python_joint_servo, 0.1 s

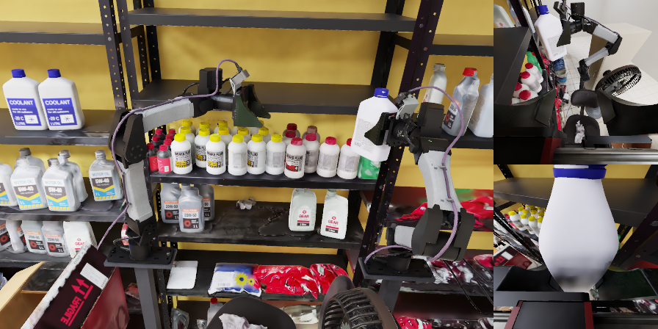R joints -10 35 55 -24 -38 1, 230 -333 569, 88 47 -5, 47 -88 -6, 59. L joints -39 88 89 -4 66 2, 209 32 613, -27 -96 -2, -96 27 3, 87. Camera -806 45 986, 88 3 -47, 4 -100 2
right.servo_j([-0.172, 0.602, 0.957, -0.424, -0.661, 0.020])
right.gripper.move(0.059)
left.servo_j([-0.683, 1.538, 1.556, -0.078, 1.158, 0.027])
left.gripper.move(0.087)

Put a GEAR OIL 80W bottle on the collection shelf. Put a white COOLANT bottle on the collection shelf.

right.servo_j([-0.362, 0.597, 0.996, -0.412, -0.711, 0.030])
right.gripper.move(0.019)
left.servo_j([-0.683, 1.543, 1.563, -0.068, 1.161, 0.026])
